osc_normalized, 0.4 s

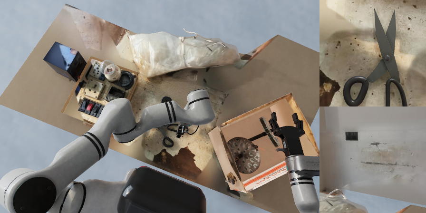R 427 -311 244, 92 29 -26, 30 -95 -1, 64. L 318 -4 71, -1 8 -100, 99 10 0, 64. Camera 124 11 973, 26 10 -96, 35 -94 0

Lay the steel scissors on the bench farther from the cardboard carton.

[0.000, 0.000, 0.000, 0.000, 0.000, 0.000, -1.00, -0.001, 0.000, -0.150, 0.000, 0.000, 0.000, -1.00]
